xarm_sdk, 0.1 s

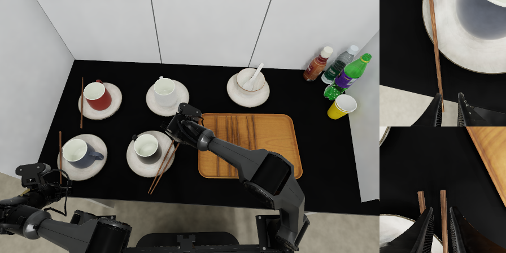R 310 16 66, 30 1 -95, -44 -89 -15, 16. L 121 411 79, 41 9 -91, 16 -99 -3, 16. Camera -25 -16 832, 44 0 -90, 0 -100 0
right.set_servo_cartesian([309.9, 16.4, 66.3, -171.1, -14.9, -28.7])
right.set_gripper_position(135)
left.set_servo_cartesian([120.8, 410.9, 79.1, -178.3, -25.1, 8.6])
left.set_gripper_position(135)

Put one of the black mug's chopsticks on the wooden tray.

right.set_servo_cartesian([309.9, 16.5, 66.4, -171.0, -14.9, -28.7])
right.set_gripper_position(138)
left.set_servo_cartesian([119.1, 418.4, 69.8, -178.9, -25.0, 11.7])
left.set_gripper_position(137)
